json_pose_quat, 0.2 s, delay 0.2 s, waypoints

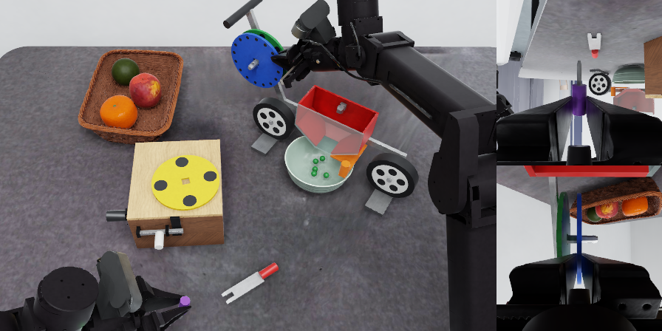R 563 -60 212, 51 73 -46, -82 57 0, 5. L 124 90 107, 39 -80 -46, 90 44 -1, 14. Camera -138 0 753, 63 -1 -78, 0 -100 1
{"right": {"position": [0.563, -0.060, 0.212], "rotation": [0.461, -0.399, 0.756, 0.240], "gripper": 0.005}, "left": {"position": [0.124, 0.090, 0.107], "rotation": [0.441, 0.449, 0.726, -0.277], "gripper": 0.014}}

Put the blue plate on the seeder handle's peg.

{"right": {"position": [0.563, -0.061, 0.212], "rotation": [0.461, -0.400, 0.755, 0.239], "gripper": 0.012}, "left": {"position": [0.123, 0.090, 0.106], "rotation": [0.440, 0.449, 0.726, -0.278], "gripper": 0.000}}
